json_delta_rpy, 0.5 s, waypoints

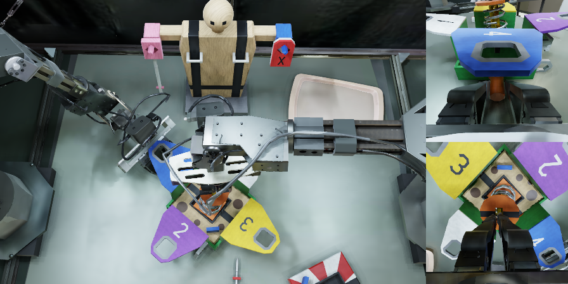R 28 22 122, -1 -2 -100, -12 99 -2, 0. L 85 108 21, -62 -70 -36, -75 66 2, 21. Camera -176 27 808, 40 0 -92, 2 -100 0

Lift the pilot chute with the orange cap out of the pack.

{"right": {"position": {"x": 3.1, "y": 1.8, "z": 22.6}, "rotation": {"roll": 1.0, "pitch": -0.3, "yaw": -0.3}}, "left": {"position": {"x": 0.0, "y": 0.2, "z": 0.1}, "grip": 0.00}}
